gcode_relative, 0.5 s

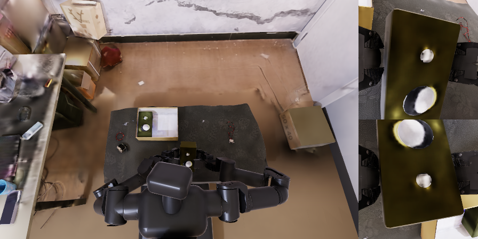R 286 -167 114, 45 38 -81, 89 -13 44, 0. L 300 -29 114, 35 -55 -76, -90 4 -44, 0. Camera 62 -24 1437, 35 -2 -94, -3 -100 1

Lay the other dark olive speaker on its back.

T1 G91 G1 X-9.6 Y33.4 Z-21.2 A1.8 B16.7 C2.6 S0.0
T2 G91 G1 X-10.2 Y35.3 Z-20.0 A2.7 B16.8 C1.9 S0.0
